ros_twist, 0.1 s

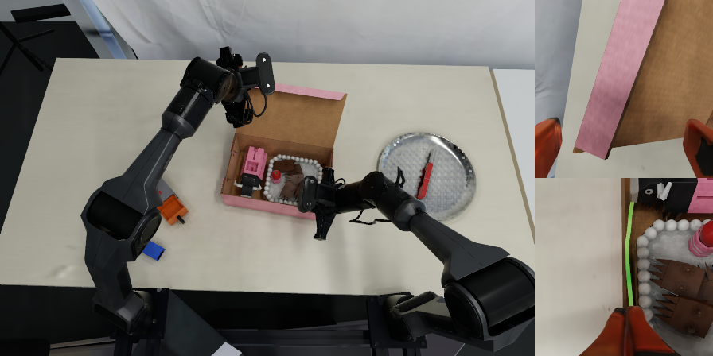R 233 -82 97, 10 56 -82, 99 -16 1, 3. L 468 69 230, 52 -16 -84, -85 -18 -49, 87. Camera -5 -2 885, 37 1 -93, 2 -100 0

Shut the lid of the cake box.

right_twist: {linear: {x: 0.000, y: 0.000, z: 0.000}, angular: {x: 0.00, y: 0.00, z: 0.00}}
right_gripper: {position: 0.000}
left_twist: {linear: {x: -0.007, y: -0.002, z: 0.000}, angular: {x: 0.00, y: -0.04, z: 0.00}}
left_gripper: {position: 0.088}
